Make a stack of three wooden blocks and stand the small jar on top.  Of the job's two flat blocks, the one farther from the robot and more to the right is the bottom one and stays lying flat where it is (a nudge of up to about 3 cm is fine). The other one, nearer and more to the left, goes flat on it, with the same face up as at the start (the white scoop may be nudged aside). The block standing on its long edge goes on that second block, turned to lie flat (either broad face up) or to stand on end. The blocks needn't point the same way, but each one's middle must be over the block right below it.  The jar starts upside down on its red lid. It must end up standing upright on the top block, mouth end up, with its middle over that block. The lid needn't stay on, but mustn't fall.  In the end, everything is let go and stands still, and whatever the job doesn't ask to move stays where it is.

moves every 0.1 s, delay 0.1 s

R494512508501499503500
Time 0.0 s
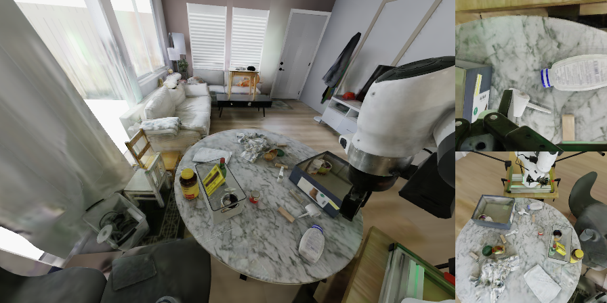C538 R595583298533594492421522443088e656479226

R488523516501499505500
R487528518501498506500
R487533521500498506462
R486535524500498507462
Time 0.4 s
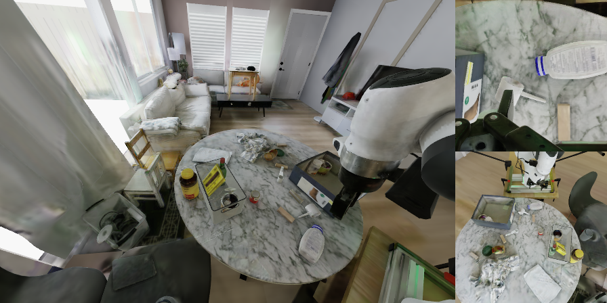C538 R591589301528596494421520442086e654479229

R485537527500498508465
R489528521500498506475
R489529522500498505484
R487531523501498506493
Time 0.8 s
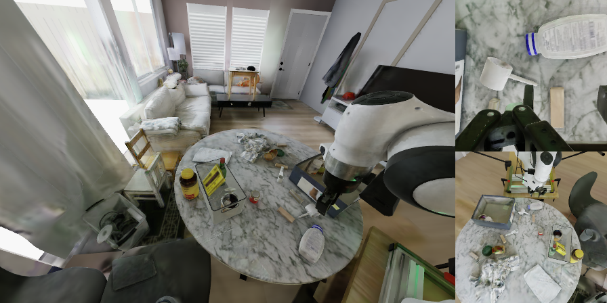C538 R586599308520598496421514441050e648478237

R485535526501498507500
R490528521500498506500
R489530522500498506500
R487531524501498507500
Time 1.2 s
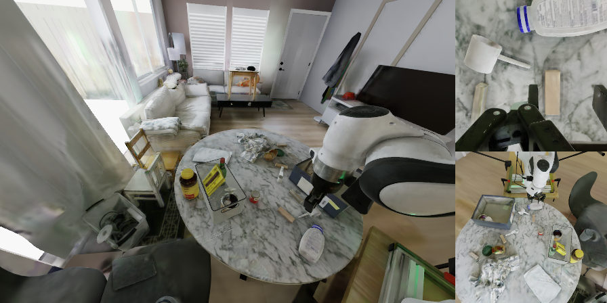C538 R582608314514599497421509440050e643477245

R485532525501498507500
R488528520500499505500
R489525519500499505500
R489521518500499505500
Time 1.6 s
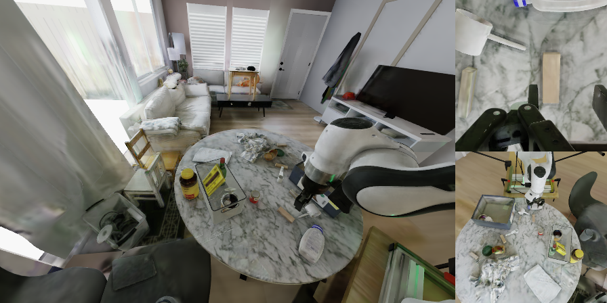C538 R579616319508600499421506439050e638478252

R489517518500499505500
R490515516499500504500
R492512514499500503500
R493510513
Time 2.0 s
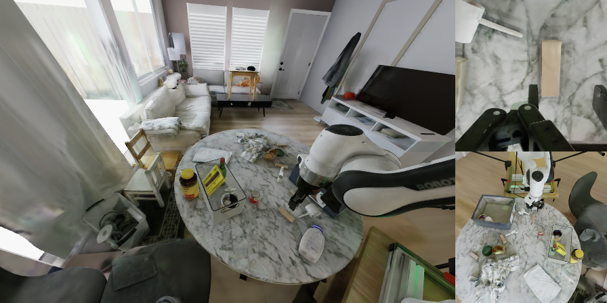C538 R576622322504600500421503439050e635479257

R493509512500499503500
R494508511
R494508510
R495507510499500502500
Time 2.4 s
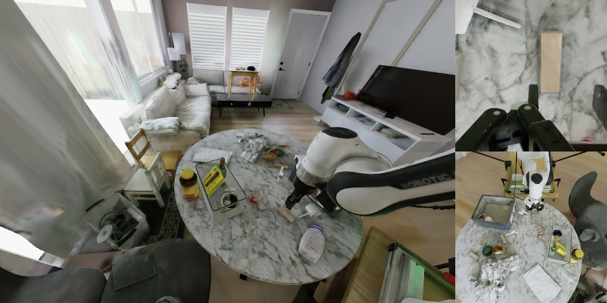C538 R574625324502600501421502438050e632481261

R496505509
R497503508
R498501507
R498500506
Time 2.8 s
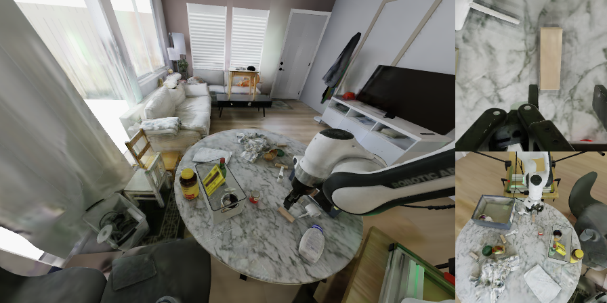C538 R574626325501600500421501438050e631481262

R499500505
R500500503
hold
hold
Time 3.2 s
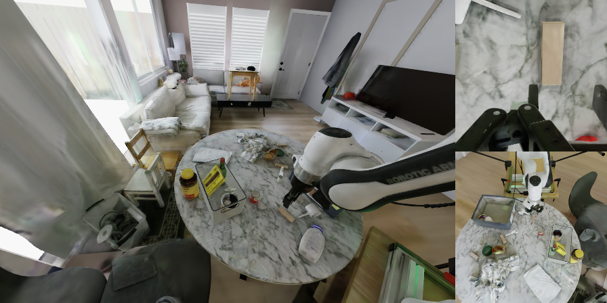C538 R573626327500600500421500438050e631481263

hold
hold
R500515500
R500528501
R500529502
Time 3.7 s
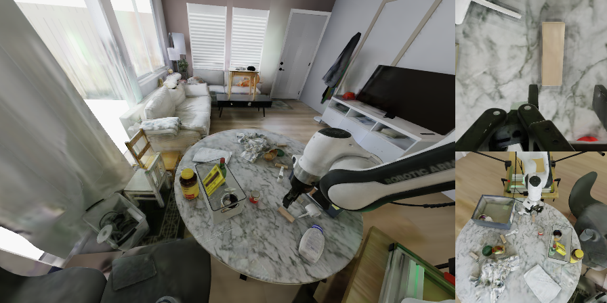C538 R573628327500600500421500438050e630482265

R500533503500499500500
R500532504
R500529505
R500526505
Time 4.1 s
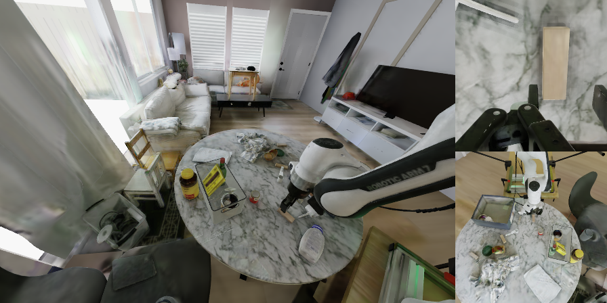C538 R573638327499600499421499439050e626485271

R499518504
R499514504
R499511503
R499511503
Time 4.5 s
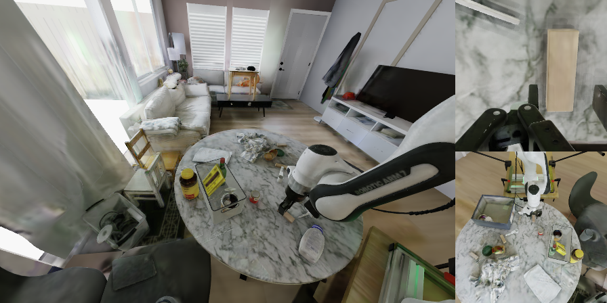C538 R573643327499600498421498438050e623488276

R499511502
R499511502
R499511502
R499509501
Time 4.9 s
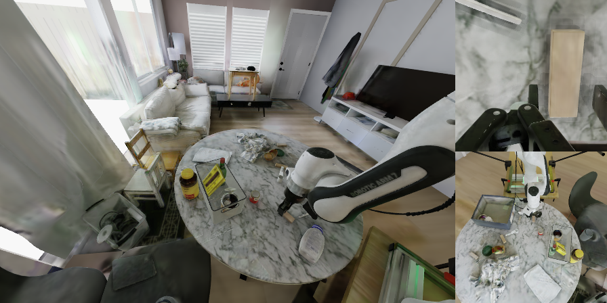C538 R574646328499600498422498438050e622490278

R499506501
R498503501
R498501501
hold
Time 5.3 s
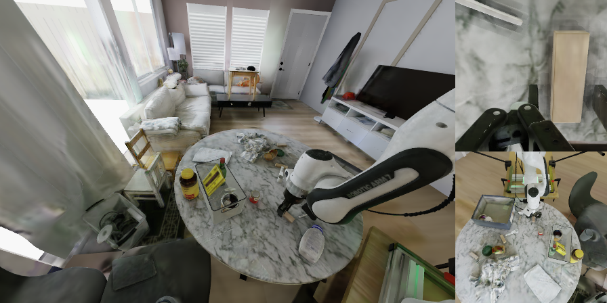C538 R574647328499600498422499437050e621491279

hold
hold
hold
hold
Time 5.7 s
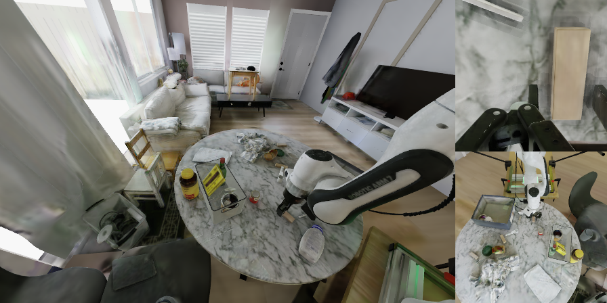C538 R573647328500600500422500438050e621491279

hold
hold
hold
hold
R501500499500500500460
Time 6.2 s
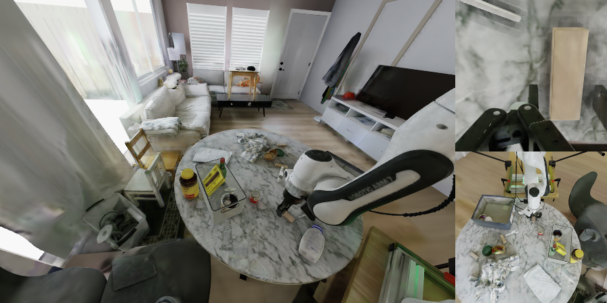C538 R573647328500600500422500438050e620491279

R501500499500500500460
R501500499500500500460
R501500499500500500463
R501500499500500500472
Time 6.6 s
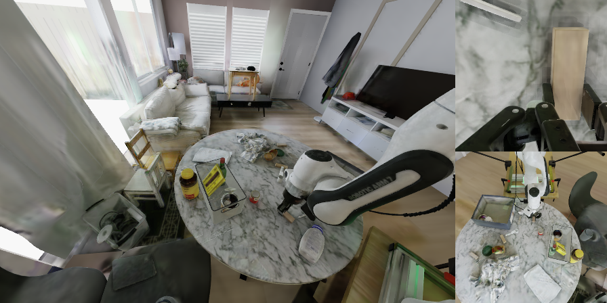C538 R573647328500600500422500438024e620491279

R501500499500500500476
R501500499500500500476
R501500499500500500476
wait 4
R501488499
R500475500
R498465516500499500490
R496457532500498500490
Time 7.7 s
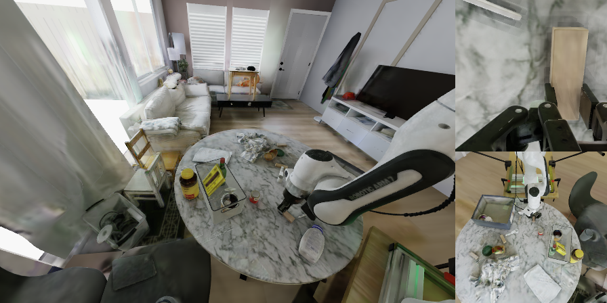C538 R573646329500600500422500438024e621490278

R497460544499497500490
R498467551499496500490
R499475552498496500490
R498485538498497500490
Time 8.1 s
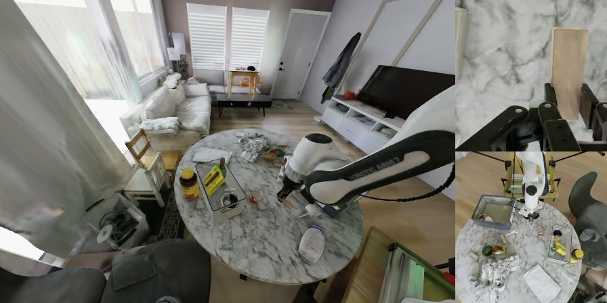C538 R573636340500600502423501436024e624488276

R497488538497497500490
R495490539497496500490
R495489546496496500490
R495492538496497501490
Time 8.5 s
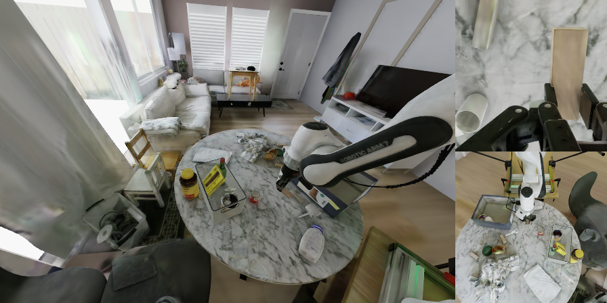C538 R573631353501600503425503434024e625489279

R495491541496497501490
R495491542497496501490
R495489547497496501490
R495491538497497501490
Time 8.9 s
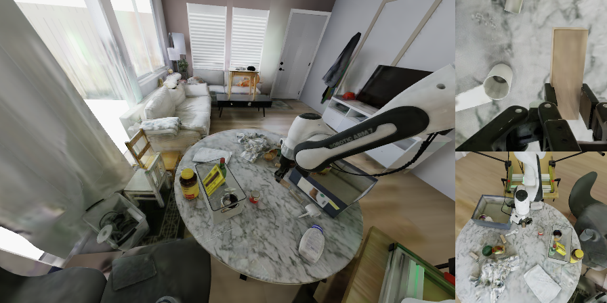C538 R574628364501600503426503433024e625492283

R497493540496497501490
R499494543496496501490
R500494548496496501490
R499496540496496502490
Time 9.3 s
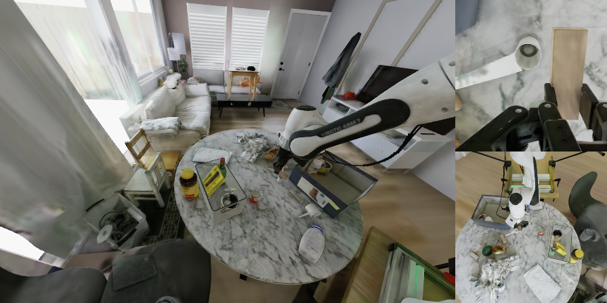C538 R575625375502600503428503431024e624495288

R502500540496496502490
R505504540496496502490
R508506541497496502490
R506506537497497502490
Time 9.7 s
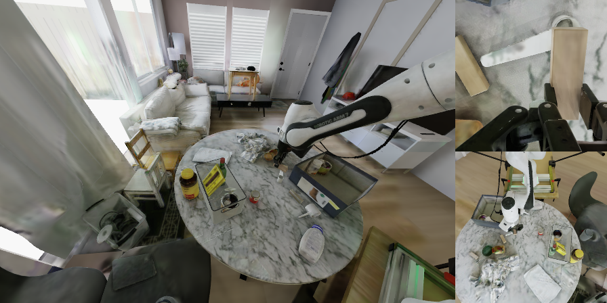C538 R578626386502600503429504429024e624499293

R507508529496497502490
R506510522496497502490
R506510517496497503490
R505509513497498503490
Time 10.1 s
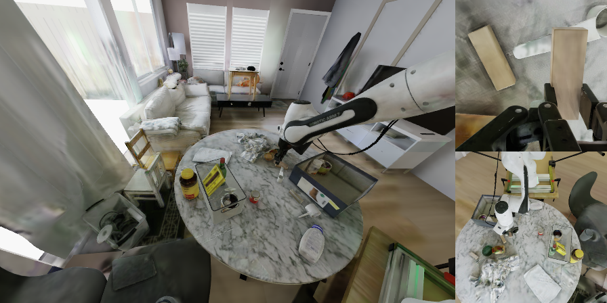C538 R582628393503600503430504428024e624502298

R503506511497498503490
R501504510497498503490
R500504511498498503490
R501504510498498503490
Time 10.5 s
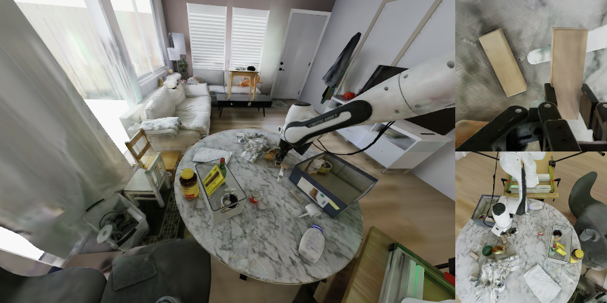C538 R585631395503600502431503428024e625504300

R501504510498498503490
R500503510498498503490
R498502509498498503490
R497501508498499503490
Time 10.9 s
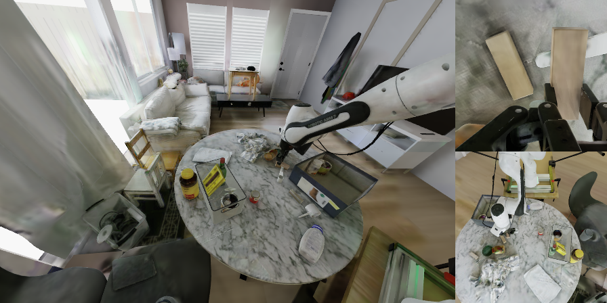C538 R586632396503600502431503427024e625505301

R496500506498499503490
R495499506498499503490
R495499505498499503490
R495499505498499503490
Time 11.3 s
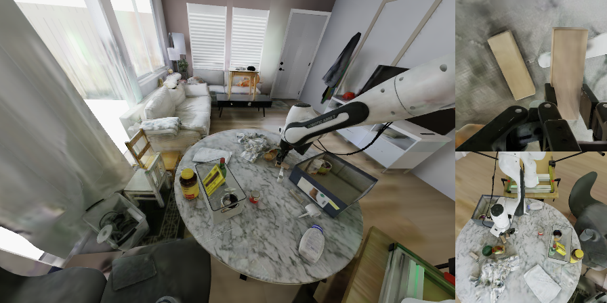C538 R586632396503600502431503427024e625506301

R496500504498499503490
R498500502498499502490
R498500500
R498500499
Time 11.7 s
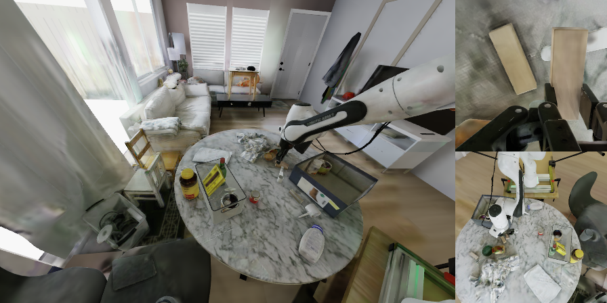C538 R586632398500600500432501427024e625507302

R498500499
hold
hold
hold
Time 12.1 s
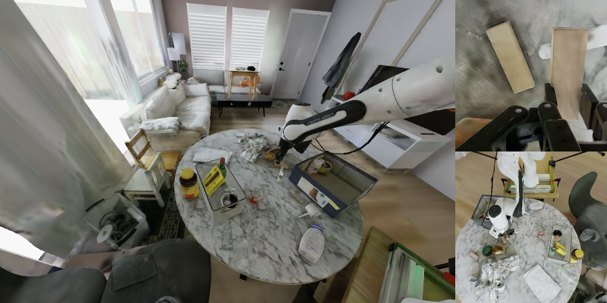C538 R585632398500600500432500426024e626507303

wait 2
R510503511
R517505520
R518506522
R517511522
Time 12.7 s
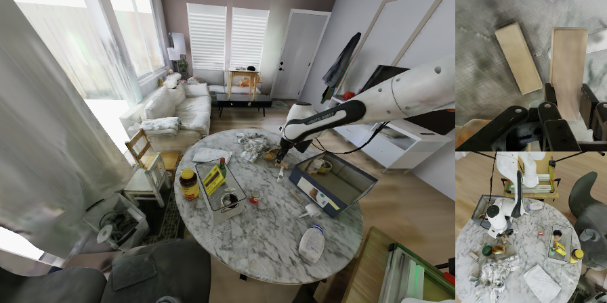C538 R589633401500600500432500427024e627509304

R513515519
R509516517
R505513513
R502512509
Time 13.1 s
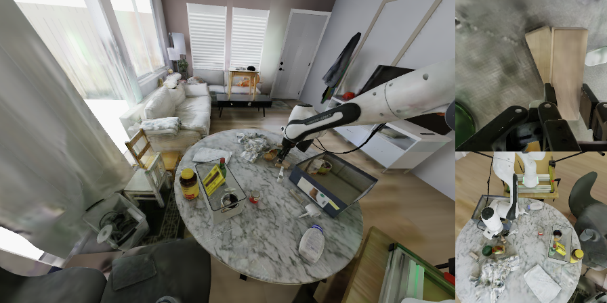C538 R593637405500600500432500427024e628512307

R501511506
R500511505
R500511505
R500508505
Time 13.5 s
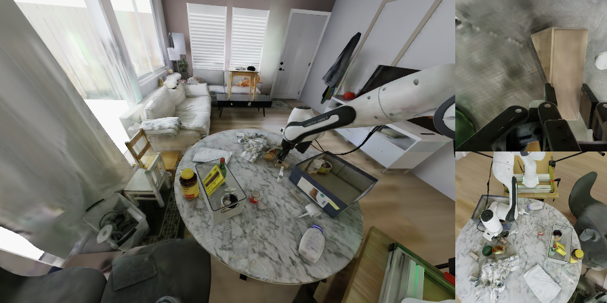C538 R593640406500600499432499427024e628515309

R500508505
R500508505
R500508505
R500506505
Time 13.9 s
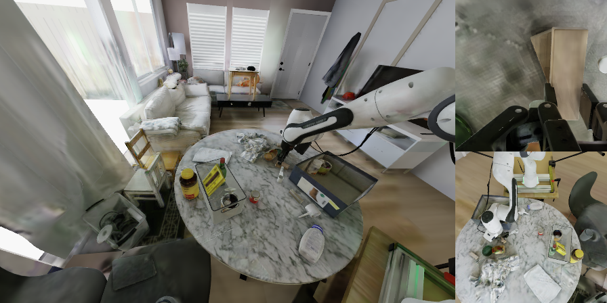C538 R593642406500600498432499427024e627516310

R500504505
R500503506
R500502506
R500501506
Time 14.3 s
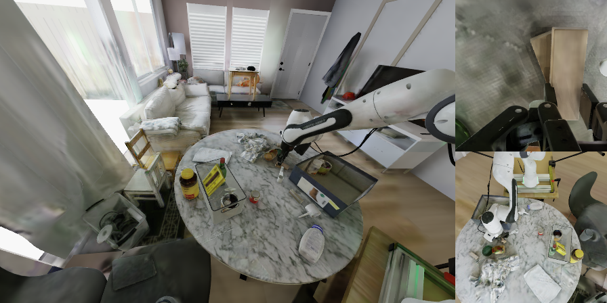C538 R593643406500600498432498427024e627517310

R500501506
R500502504
R501501503
hold
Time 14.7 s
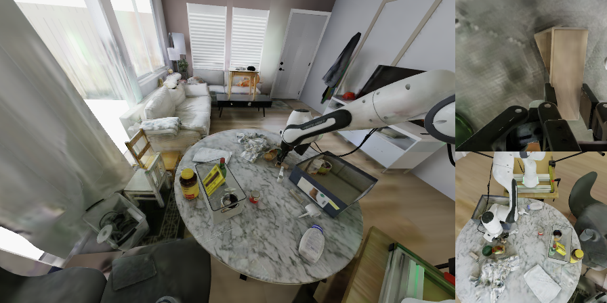C538 R593643407500600500432499427024e627517310

hold
hold
hold
hold
R499500499500500500520
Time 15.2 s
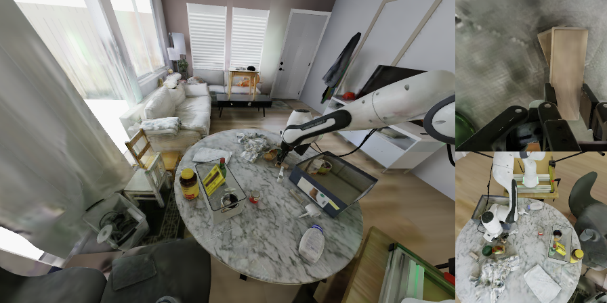C538 R593643407500600500432500426024e627517310

R499500499500500500520
R500500499500500500520
R500500499500500500513
hold
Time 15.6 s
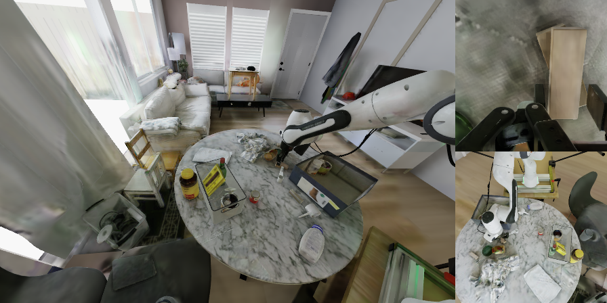C538 R593643407500600500432500426044e627517310

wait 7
R500488499
R500476499
R498464492497493496500
R496455484493487493500
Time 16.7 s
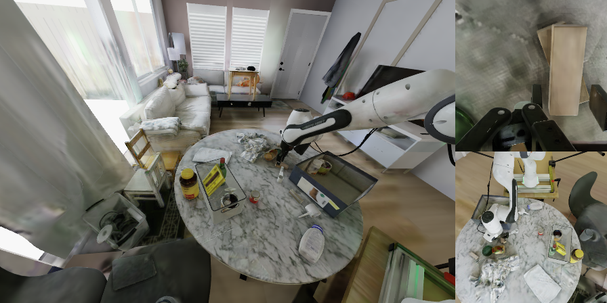C538 R593641408500600500433500426044e627516310

R493459471491482489500
R491466464491479486500
R490478458492478485540
R491485454493478484540
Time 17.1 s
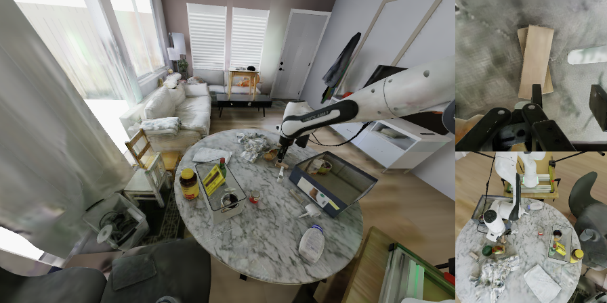C538 R588630399510599493449499414047e624511305

R494489452493478484540
R496490450494477484531
R499489450495477483523
R500488450496477483514
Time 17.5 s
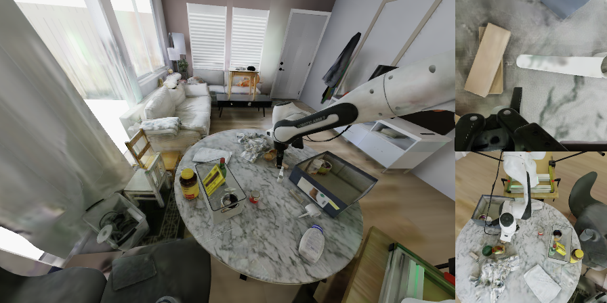C538 R583630386527596491470499405082e618509300

R501488449497478483505
R503488449498478483500
R506489449499478483500
R509491449500477483500
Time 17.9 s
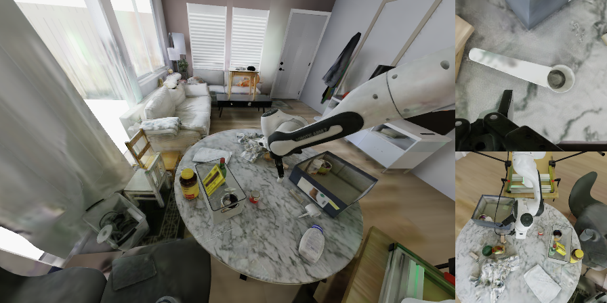C538 R579630372543590496492499400088e614505294

R512493450501477483500
R514495450502478483500
R513493465502485488500
R513493469504486489500
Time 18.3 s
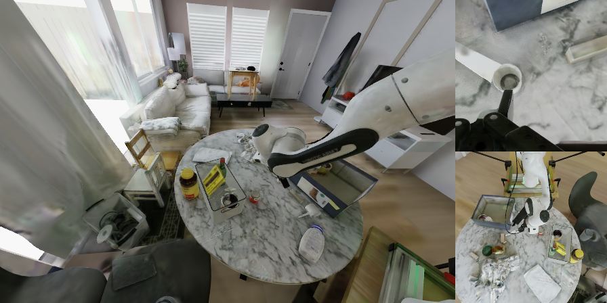C538 R580632357555583506514498401088e611501288

R514493474505487490500
R513494475505487490500
R510493480505491493500
R508493483505492494500
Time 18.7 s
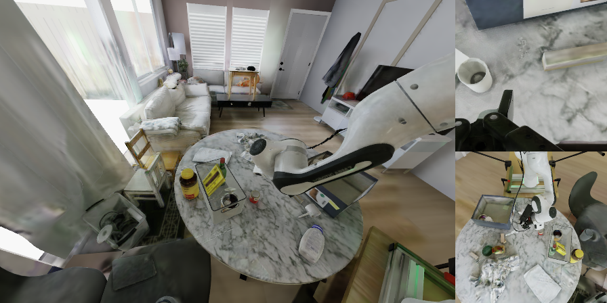C538 R582633350561578514526497404088e610500285

R508493487505493495500
R507493489505493495500
R506493490505494496500
R505493491505494496500
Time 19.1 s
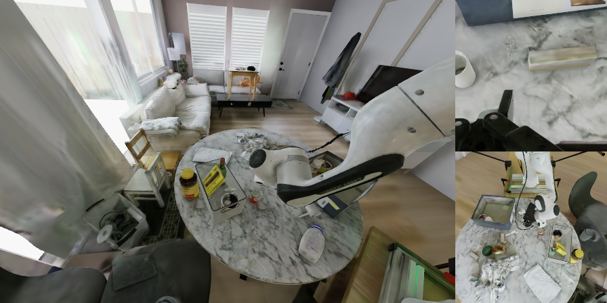C538 R583634346563575519532497405088e609499283

R505493492505495497500
R504493492505495497500
R504492492505495497500
R503491495505496498500
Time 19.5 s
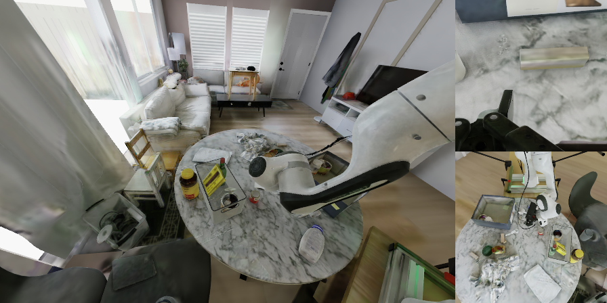C538 R584636343565573523537496407088e608499282

R502490497505497499500
R502489500505498499500
R502489501504498499500
R502490502504499500500
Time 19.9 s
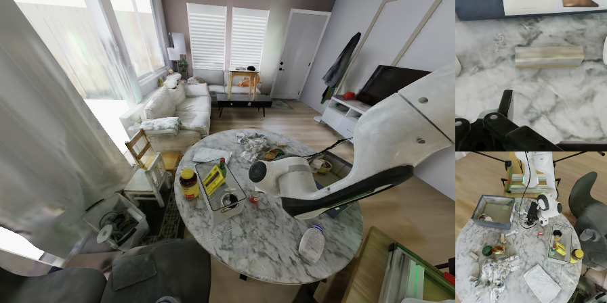C538 R584636342565572524538497408088e608498281

R502490502504499500500
R502491501503499500500
R502493500
R502496500
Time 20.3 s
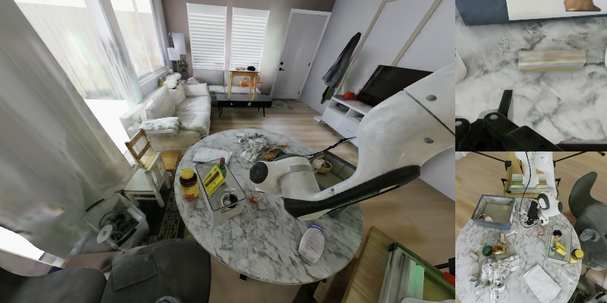C538 R584634342565571527539500408088e609497280

R502499500
hold
R501502501
R500502501
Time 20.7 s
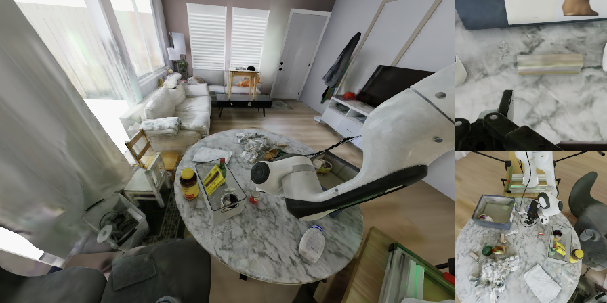C538 R585633342565571528539500408088e609496279

R499502501
R498502500
R498502500
R499502501
R499501501
hold
R508511507500499500500
R517520512500498500500
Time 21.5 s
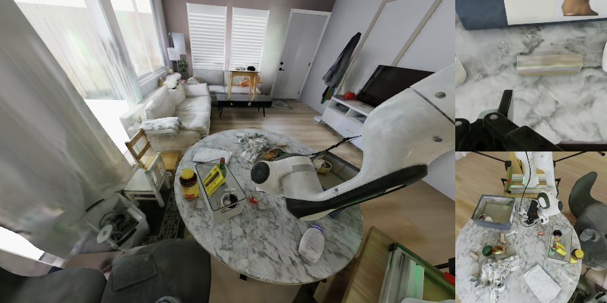C538 R585633342565571528539500408088e609497280

R517521511
R519525511
R516524510500499501500
R514523509
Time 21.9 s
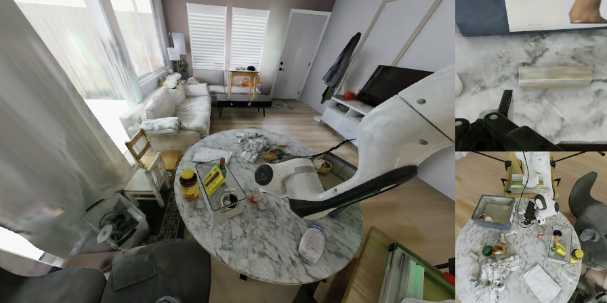C538 R591638346566570528541499409088e609498283

R512521508
R508516505
R507514504
R506512504
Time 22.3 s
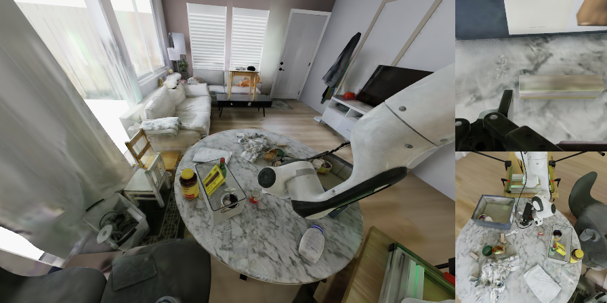C538 R595643347566570529541499409088e609500285

R506512504
R506512504
R506512504
R506512504
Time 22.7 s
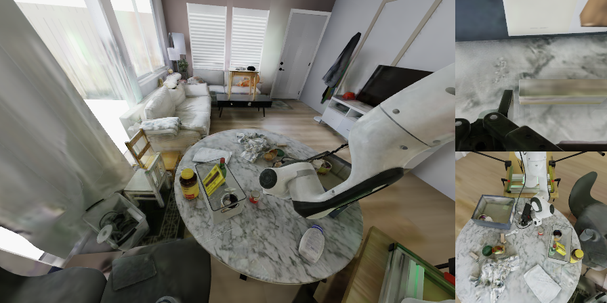C538 R597645348566570529541499409088e609501286

R505510503
R503508502
R501506501
R500505501
